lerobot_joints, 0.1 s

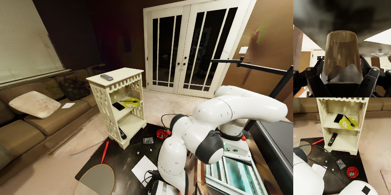R joints 49 89 6 -81 -48 108 -3, 303 201 57, 11 -86 -50, 99 13 0, 80. Camera 255 553 967, 40 -76 -51, -90 -44 -4
{"j1.pos": 48.7, "j2.pos": 89.0, "j3.pos": 6.0, "j4.pos": -80.7, "j5.pos": -48.1, "j6.pos": 108.3, "j7.pos": -3.4, "grip.pos": 91}

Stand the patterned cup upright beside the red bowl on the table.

{"j1.pos": 48.8, "j2.pos": 88.7, "j3.pos": 6.1, "j4.pos": -81.0, "j5.pos": -48.5, "j6.pos": 108.3, "j7.pos": -3.3, "grip.pos": 91}
